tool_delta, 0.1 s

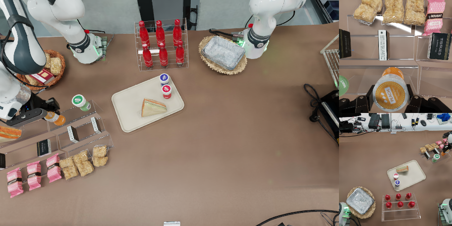R -558 723 296, 0 100 0, -91 0 -42, 55. Camera 949, -4 92 38, 100 4 0

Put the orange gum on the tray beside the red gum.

R499494422500499500461
